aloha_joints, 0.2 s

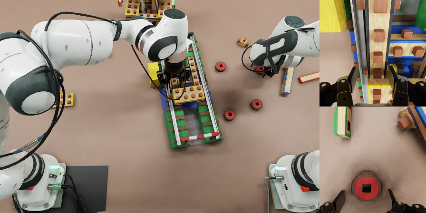R joints -146 -21 157 -139 20 157 47, 479 -454 13, 0 -2 -100, -79 -61 1, 76. L joints -45 36 -12 -92 -6 120 -60, 350 -33 110, -25 -3 -97, 16 -99 -1, 55. Camera -93 19 1035, 35 1 -94, 0 -100 -1
[-0.779, 0.630, -0.205, -1.605, -0.109, 2.094, -1.053, 0.62, -2.544, -0.361, 2.746, -2.421, 0.343, 2.734, 0.826, 0.85]

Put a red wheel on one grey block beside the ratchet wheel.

[-0.778, 0.660, -0.211, -1.584, -0.118, 2.112, -1.042, 0.63, -2.564, -0.370, 2.737, -2.409, 0.367, 2.732, 0.790, 0.86]
